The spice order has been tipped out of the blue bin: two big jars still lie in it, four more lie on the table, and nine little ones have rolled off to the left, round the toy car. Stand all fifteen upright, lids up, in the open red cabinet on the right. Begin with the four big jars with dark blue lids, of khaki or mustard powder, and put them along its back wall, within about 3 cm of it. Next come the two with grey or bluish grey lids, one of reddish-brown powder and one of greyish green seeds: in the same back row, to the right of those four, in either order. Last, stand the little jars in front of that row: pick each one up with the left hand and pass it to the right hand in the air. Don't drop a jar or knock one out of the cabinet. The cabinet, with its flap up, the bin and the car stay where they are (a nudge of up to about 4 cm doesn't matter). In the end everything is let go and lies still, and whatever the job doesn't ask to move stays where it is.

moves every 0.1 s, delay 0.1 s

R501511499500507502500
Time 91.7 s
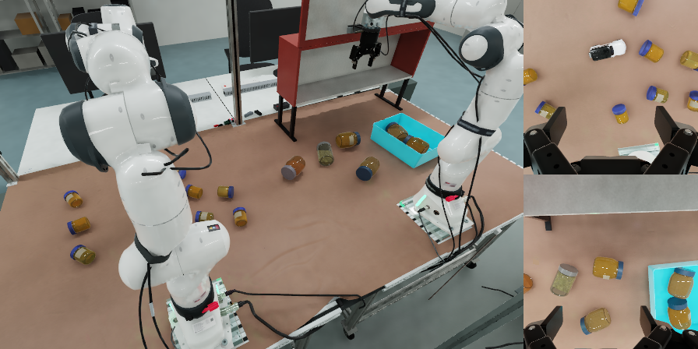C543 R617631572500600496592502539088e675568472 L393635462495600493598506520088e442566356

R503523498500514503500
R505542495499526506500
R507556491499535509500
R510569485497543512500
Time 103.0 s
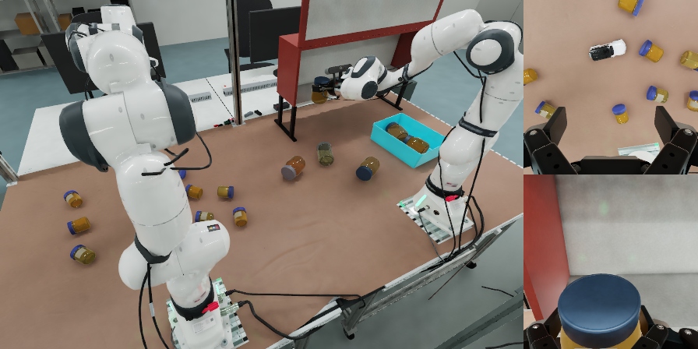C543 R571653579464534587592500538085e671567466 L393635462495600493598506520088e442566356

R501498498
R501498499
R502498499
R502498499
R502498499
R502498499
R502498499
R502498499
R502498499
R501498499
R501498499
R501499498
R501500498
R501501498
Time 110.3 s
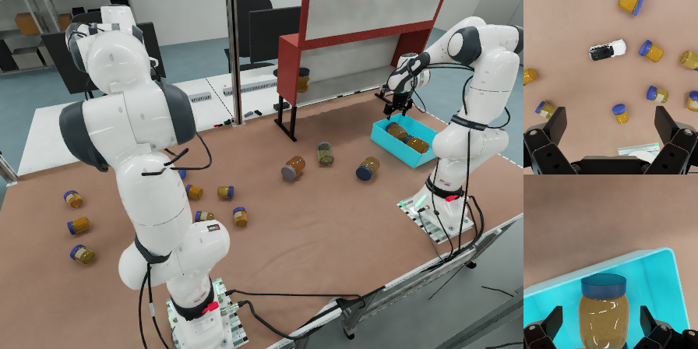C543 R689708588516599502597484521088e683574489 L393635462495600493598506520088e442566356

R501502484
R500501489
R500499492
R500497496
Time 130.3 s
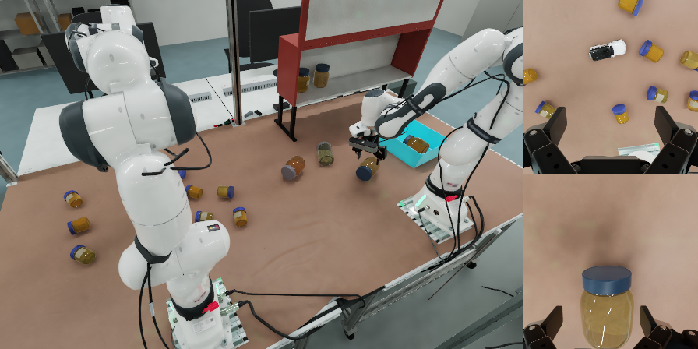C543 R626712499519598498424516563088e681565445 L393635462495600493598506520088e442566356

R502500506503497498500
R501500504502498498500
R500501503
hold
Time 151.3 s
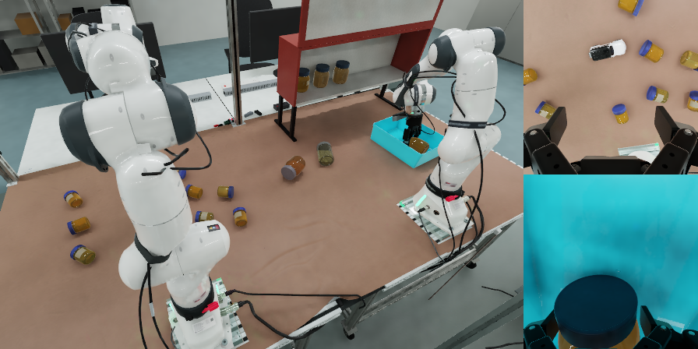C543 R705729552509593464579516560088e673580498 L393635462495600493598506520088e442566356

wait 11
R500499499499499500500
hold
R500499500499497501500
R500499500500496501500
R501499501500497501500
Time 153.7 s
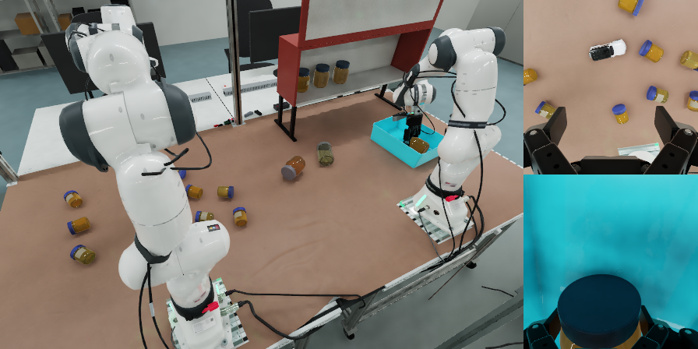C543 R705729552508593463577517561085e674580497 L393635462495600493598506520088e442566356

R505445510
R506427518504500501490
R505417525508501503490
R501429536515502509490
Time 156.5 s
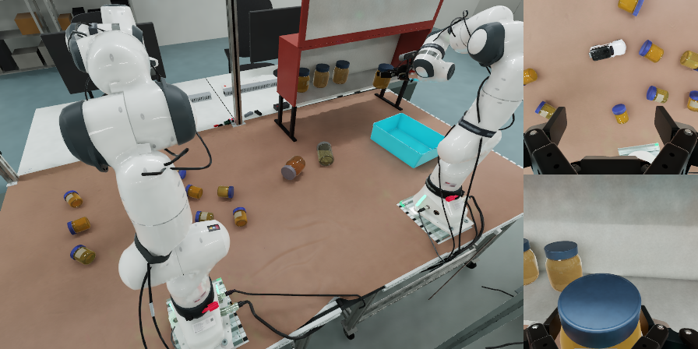C543 R662653620451533581586500552085e685567471 L393635462495600493598506520088e442566356

R499497506
R499497505
R499498504
R500500502
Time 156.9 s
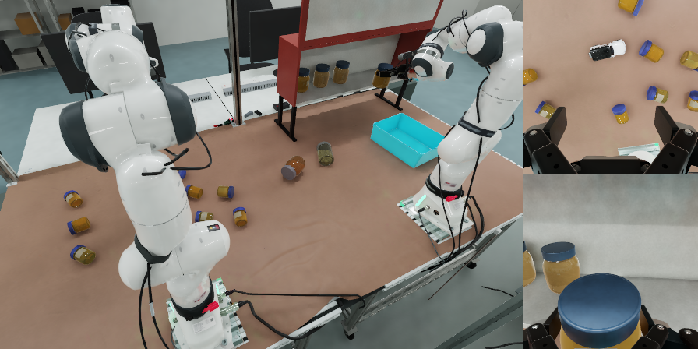C543 R661652621453533582587500550085e685567472 L393635462495600493598506520088e442566356

R501501501
R502502500
R502501500
hold
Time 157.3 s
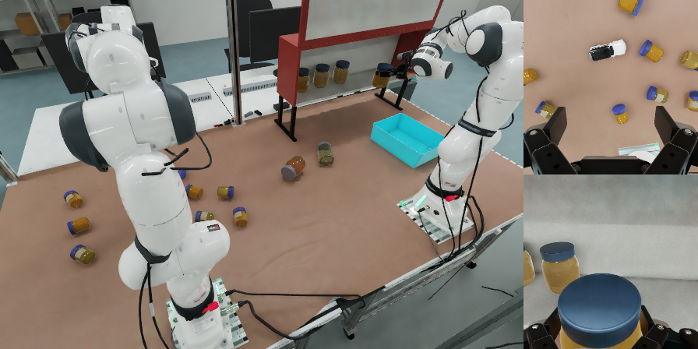C543 R661653621453534582587500550085e685567472 L393635462495600493598506520088e442566356

hold
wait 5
R496500509
R491500518
R484503534
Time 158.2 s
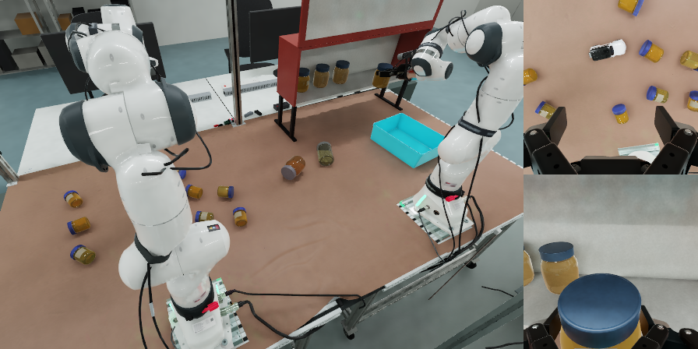C543 R661652622453533582587500550085e683568474 L393635462495600493598506520088e442566356

R478506546
R473510557
R470512563498501501490
R468513566498501501490
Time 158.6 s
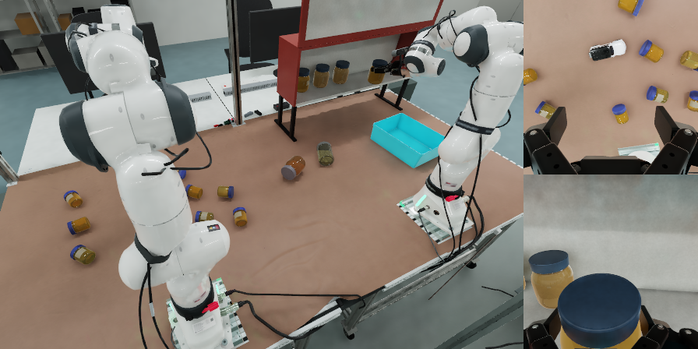C543 R656651633453532582587499550085e679571481 L393635462495600493598506520088e442566356

R467513567498501502490
R469512565498502501490
R471512563498502501490
R477514554497502501490
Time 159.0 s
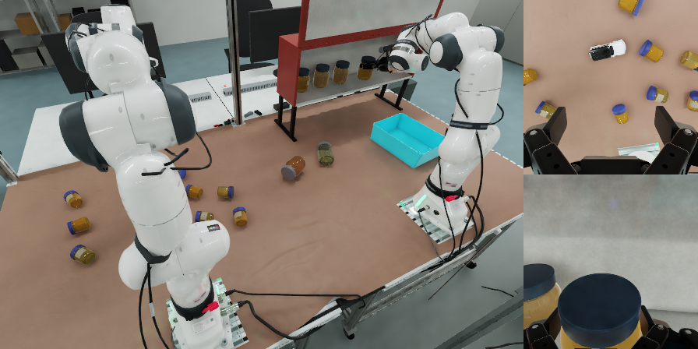C543 R644653652452532582586500551085e669581496 L393635462495600493598506520088e442566356

R482517546497502500490
R491520531497502500490
R499520520497502499490
R504518511497502500490
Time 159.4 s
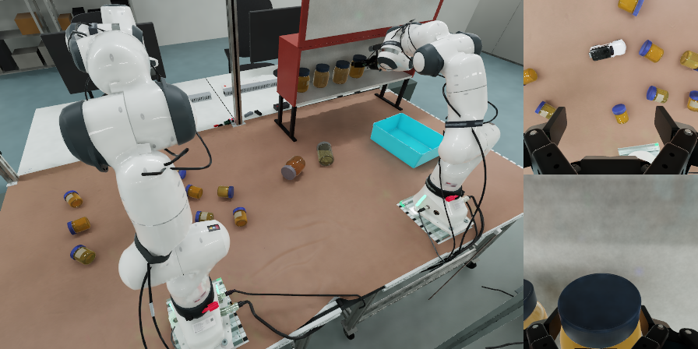C543 R638657662452532582586500550085e664588504 L393635462495600493598506520088e442566356

R507515506498502500490
R508509504
R509506504
R509506503
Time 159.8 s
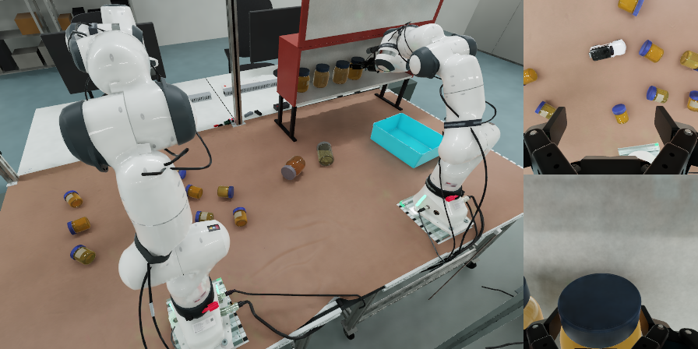C543 R637660663452533582586499551085e663591506 L393635462495600493598506520088e442566356

R509506503
R509506503
R509506503
R508506503498502501514
R506506502
R505504497
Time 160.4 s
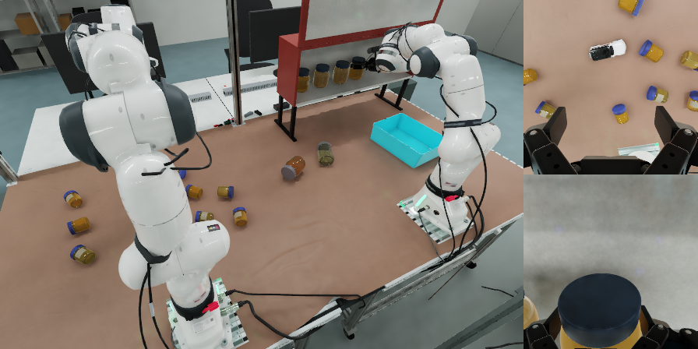C543 R639660664453532582587500549085e663591507 L393635462495600493598506520088e442566356

R506502491
R510498479
R515494468
R517491447497498497500
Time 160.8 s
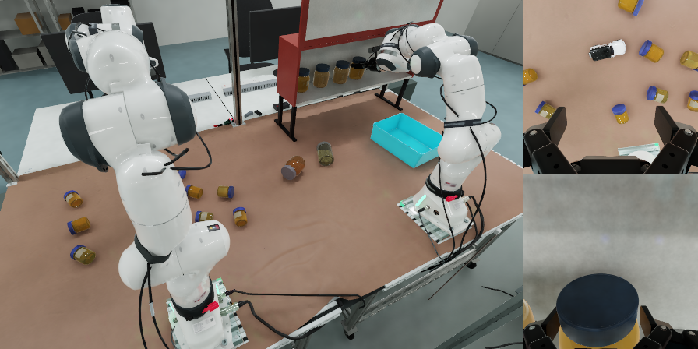C543 R641659664454532583588501548088e664590506 L393635462495600493598506520088e442566356

R516489428497496494500
R495499411494490486500
R471511398491484479500
R449522393488479475500
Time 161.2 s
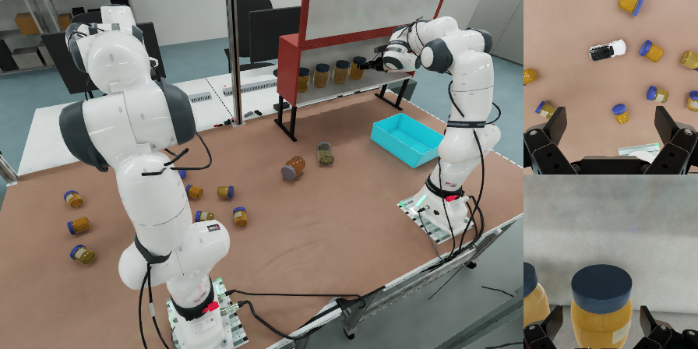C543 R645657652456537581587496549088e667582498 L393635462495600493598506520088e442566356

R437530394487476473500
R435534398487475474500
R439536403488475475500
R443538406490474476500
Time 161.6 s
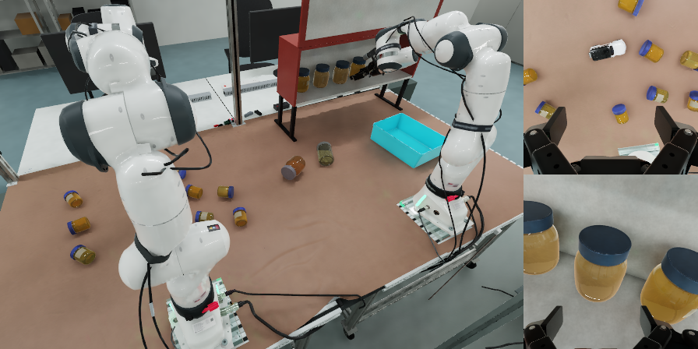C543 R627663628453558566572481567088e668574485 L393635462495600493598506520088e442566356

R446538407491474476500
R448537407492473477500
R448536407492473477500
R448536407493472478500
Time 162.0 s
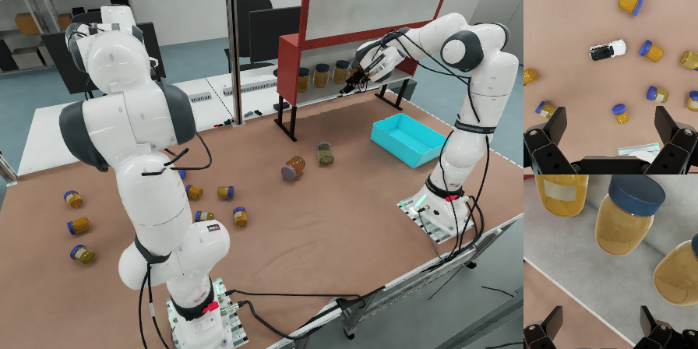C543 R608673606454574549547473584088e666572479 L393635462495600493598506520088e442566356

R449536408493472479500
R450537408493471479500
R452538408493471479500
R454536409493471479500
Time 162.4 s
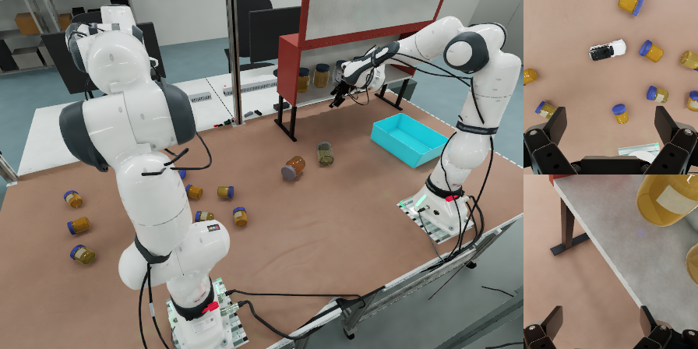C543 R586683582460586532512470595088e663571474 L393635462495600493598506520088e442566356

R455536411493471479500
R456535412494471478500
R456535416494471478500
R455533419494471477500
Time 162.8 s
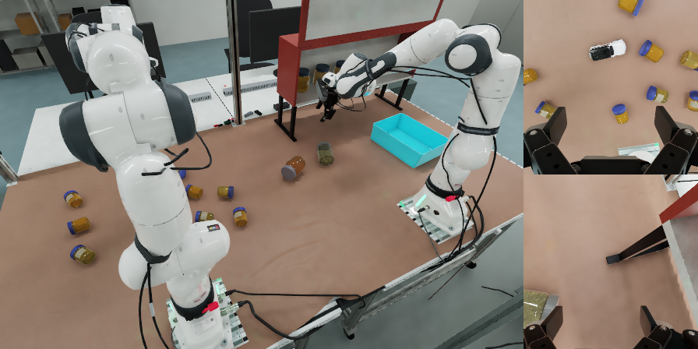C543 R571689559468593518483475595088e660571471 L393635462495600493598506520088e442566356

R455532422495471476500
R456529424495471476500
R457527425495472475500e457522501
R459527426495472475500
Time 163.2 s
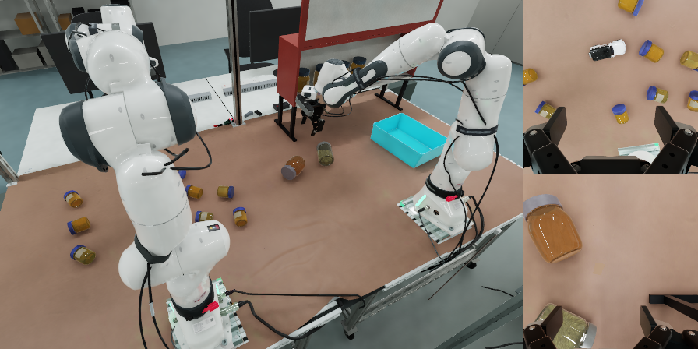C543 R551696531484599503449489585088e649576470 L393635462495600493598506520088e442566356

R460527428495472475500
R465532436495474477500
R470538444496475479500
R482543461498480483500
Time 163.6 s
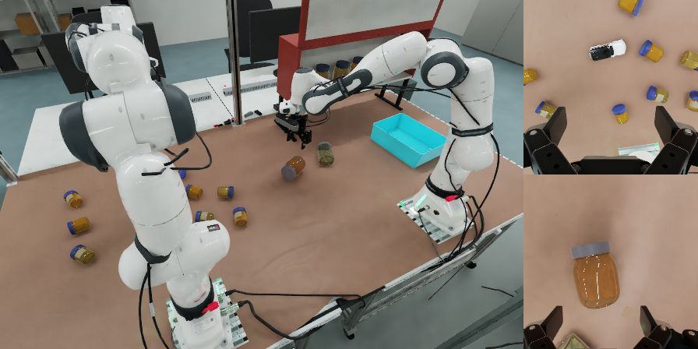C543 R536701507502600493429507570088e637584470 L393635462495600493598506520088e442566356

R494546476499485487500
R505534492501490490500
R512521501502492492500
R516508504503494493500
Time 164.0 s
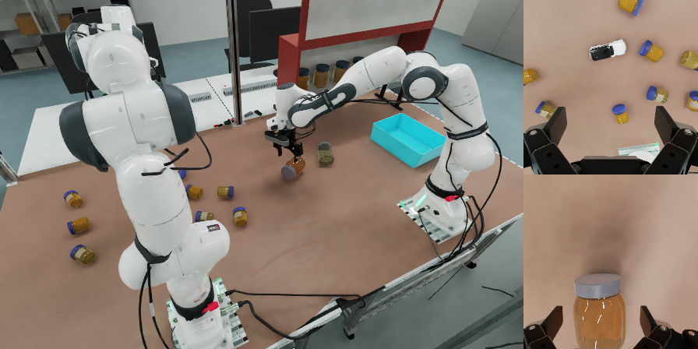C543 R531712500509599490423513563088e628592470 L393635462495600493598506520088e442566356

R517501504503495493500
R518500504503495493500
R519501504503495494500
R515502502502496495500
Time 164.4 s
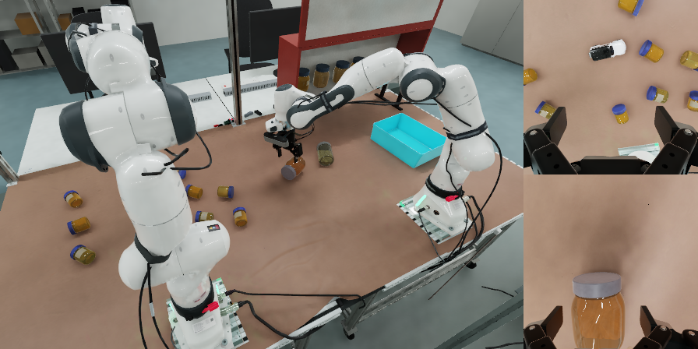C543 R532712501511599491422514561088e627594470 L393635462495600493598506520088e442566356

R511502500501498497500
R508501499
R505501499
R504501499
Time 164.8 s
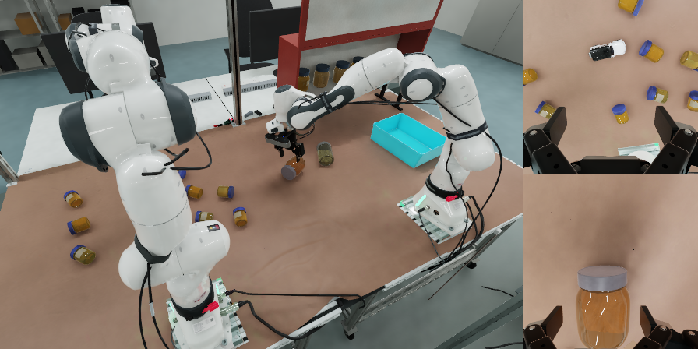C543 R534713502515599493421516560088e627594470 L393635462495600493598506520088e442566356

R502500499
hold
R500498500
R500498500
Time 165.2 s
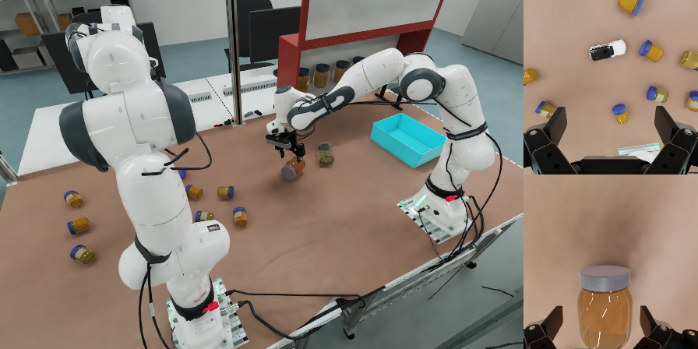C543 R535713501515599493421517559088e627593470 L393635462495600493598506520088e442566356

R500498500
hold
hold
hold
hold
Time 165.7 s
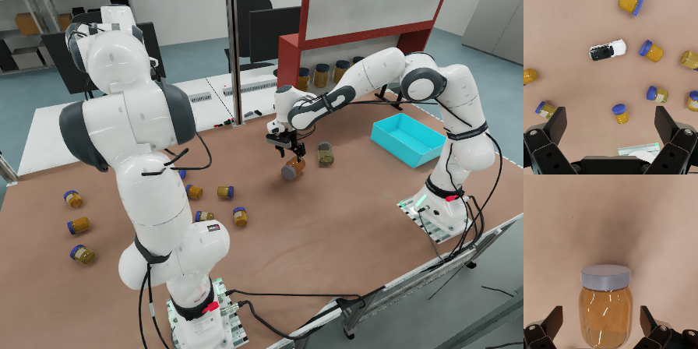C543 R535712501515599493421516560088e627593470 L393635462495600493598506520088e442566356

hold
hold
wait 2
R501514499500499500500
R502528498
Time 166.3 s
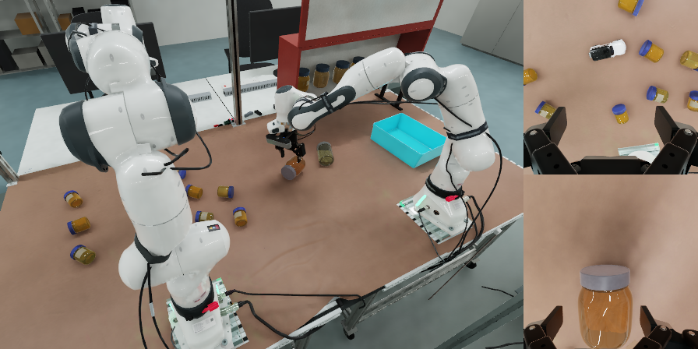C543 R535713501515599493421516560088e627593470 L393635462495600493598506520088e442566356

R503534498
R502536498500498499500
R500533499
R498528500
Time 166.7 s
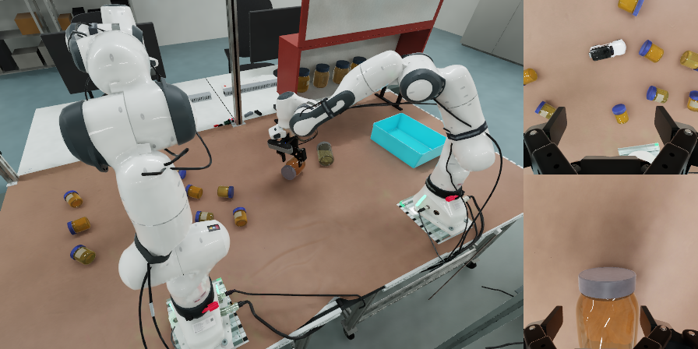C543 R537721500515599493421516559088e626594470 L393635462495600493598506520088e442566356

R497524501
R497521501
R498518501
R498517501
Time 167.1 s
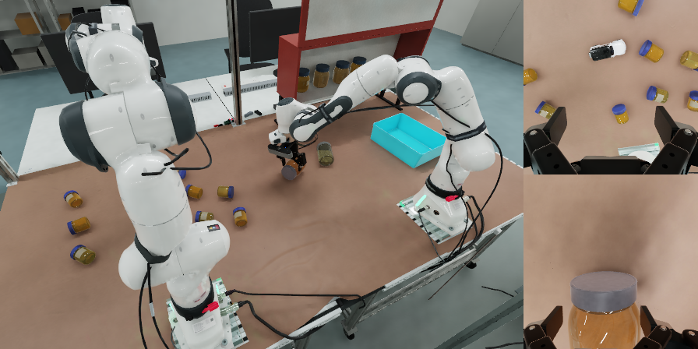C543 R537726500515599493421516559088e624596470 L393635462495600493598506520088e442566356

R498516501
R498515501
R498513501
R498512501
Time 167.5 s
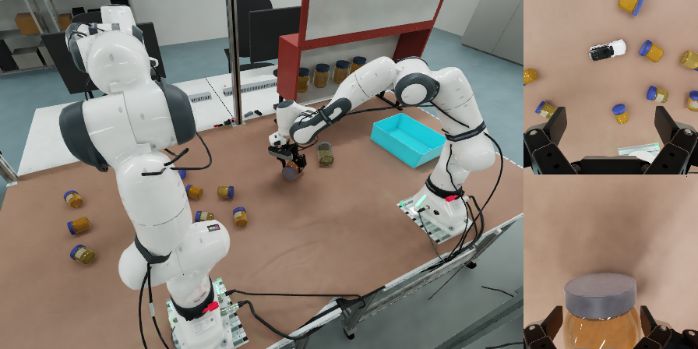C543 R538728500515599493421516559088e623597471 L393635462495600493598506520088e442566356

R497510501
R497509501
R497508501
R497508501
R497507501
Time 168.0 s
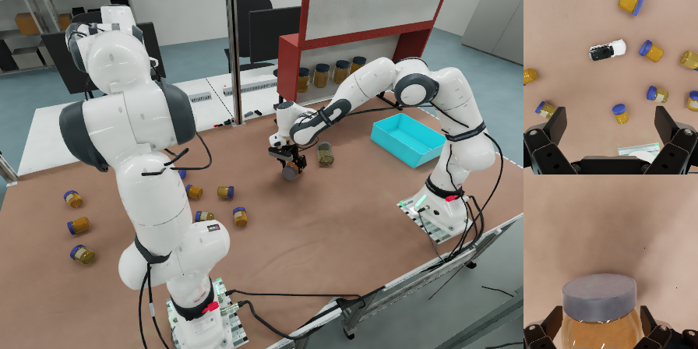C543 R538729500515599493421516559088e623598471 L393635462495600493598506520088e442566356

R496505501
R496502501
R495500501
R496498501
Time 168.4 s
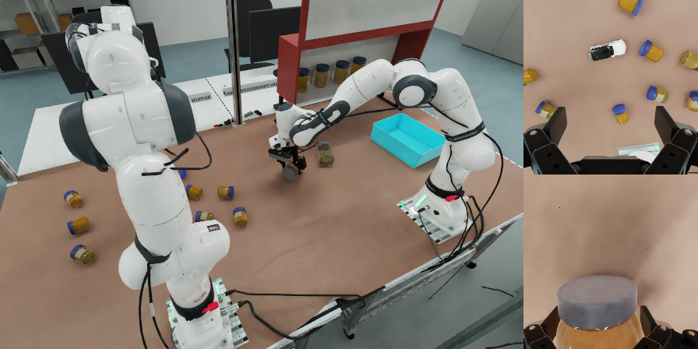C543 R537731500515599493420516558088e622599471 L393635462495600493598506520088e442566356

R498498501
hold
hold
R502500499
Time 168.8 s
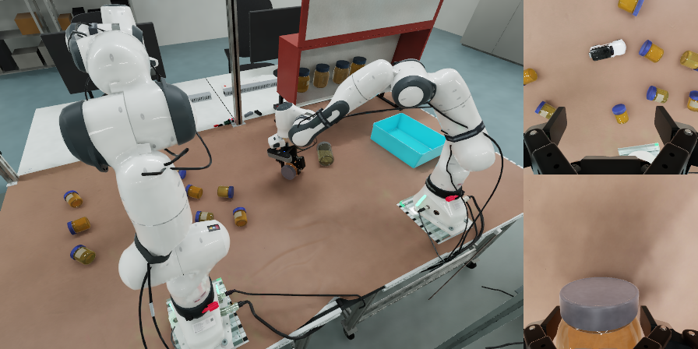C543 R536731500515599494420516558088e622599471 L393635462495600493598506520088e442566356

R502500499
R502500499
hold
hold
hold
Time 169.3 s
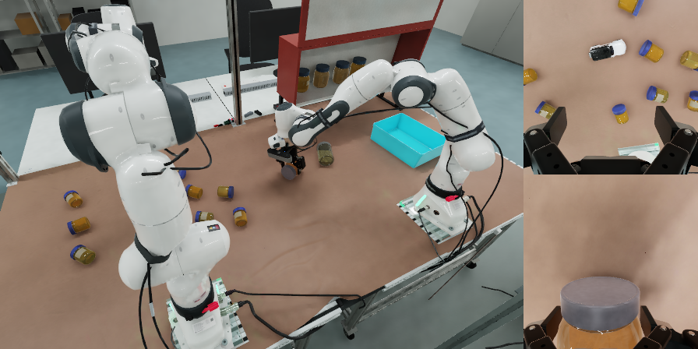C543 R537731500515599494420516558088e622599471 L393635462495600493598506520088e442566356

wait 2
R500499500
R500499500500500500494
R500498500500500500494
R500498500500500500460
R500497500500500501460
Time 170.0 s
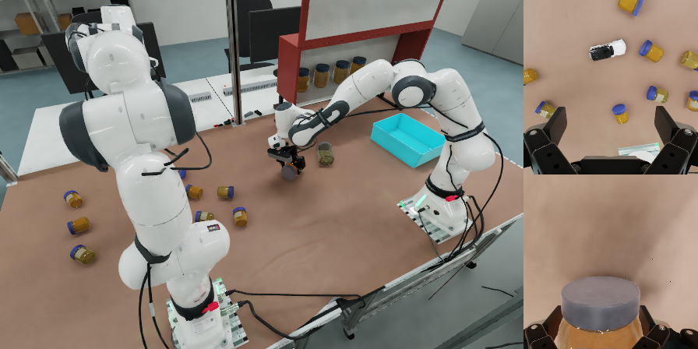C543 R537731500515599494420516558086e622599471 L393635462495600493598506520088e442566356

R499488500500500501460
R499479501500500501460
R500462505500501501490
R502445509500502502490
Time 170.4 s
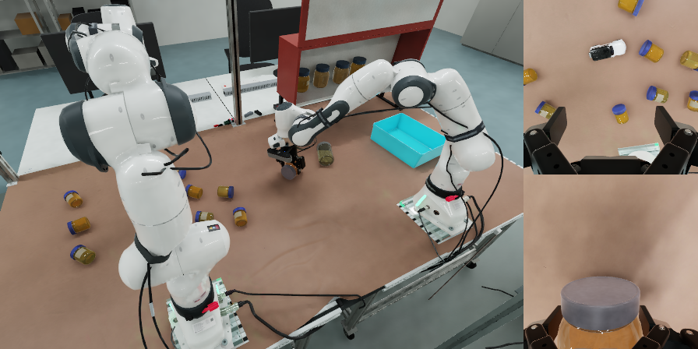C543 R537730500515599494420516558086e623599471 L393635462495600493598506520088e442566356

R517440528501507507490
R533441546503512511490
R550450560503516515490
R560458564502519517490
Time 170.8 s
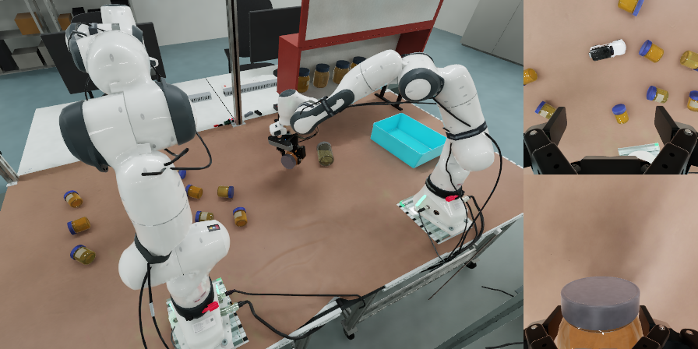C543 R537717509510599495423510563086e628593472 L393635462495600493598506520088e442566356

R564464561501520518490
R563466556499520519490
R560467553499520520490
R557466553499520521490
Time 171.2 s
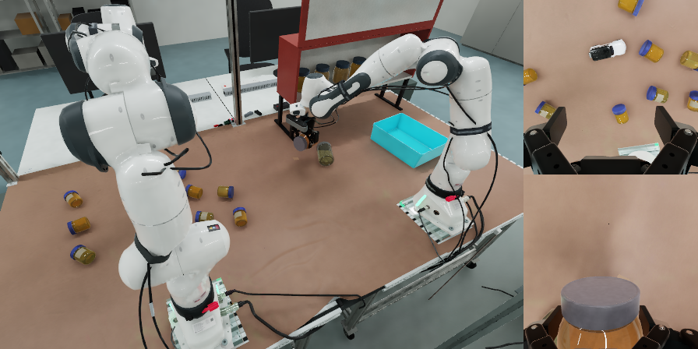C543 R556709534492600498437497578086e644581476 L393635462495600493598506520088e442566356

R557466553500521521490
R557465553501522521490
R559464552502523520490
R561463551502524520490
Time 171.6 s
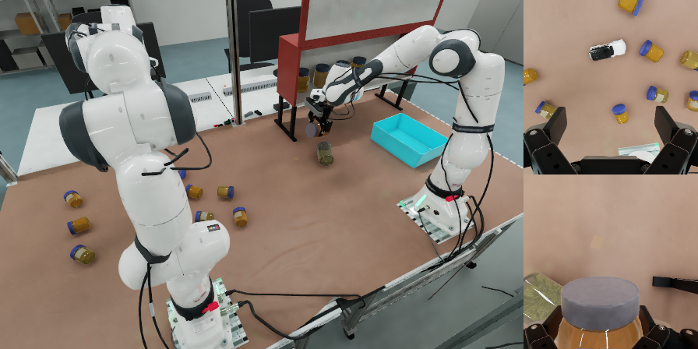C543 R570704551476597501453488587086e654576478 L393635462495600493598506520088e442566356

R563462549503525520490
R565462548503526521490
R568461546504527521490
R570461545505528521490
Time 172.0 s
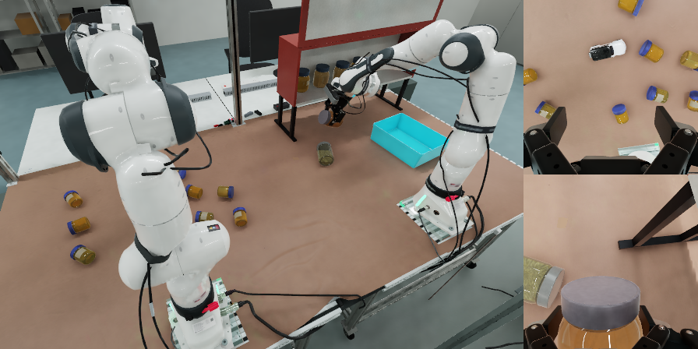C543 R589696570458590511482480596086e664572478 L393635462495600493598506520088e442566356

R572461543505530521490
R574461540505530522490
R575460538505531522490
R577460537506531523490
